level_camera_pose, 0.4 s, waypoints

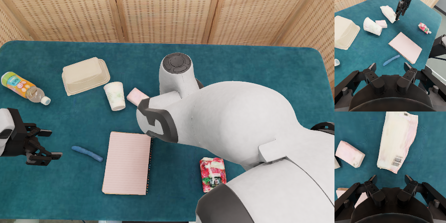R 31 815 319, 1 100 0, 100 -1 -2, 85. L -339 727 176, 53 83 16, 57 -21 -79, 85. Camera 865, 1 93 37, 100 -1 0
R508704330501600500600499498085 L415682294553583516557479421085

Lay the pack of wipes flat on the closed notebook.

R507705331500600500600500500085 L415682294553583517557479421085
